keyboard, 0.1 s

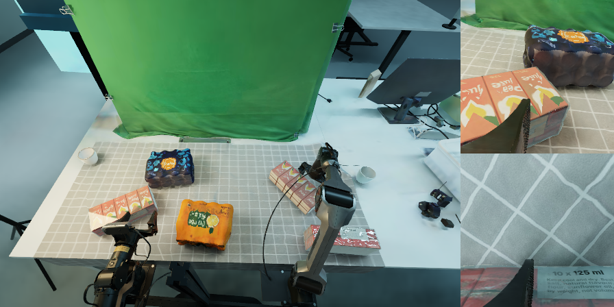R 404 844 506, 2 100 4, 60 2 -80, 92. L -312 751 295, 5 26 97, 99 -14 -1, 99. Camera 890, 2 78 62, 100 -3 0

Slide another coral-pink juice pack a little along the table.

R> r1 x1
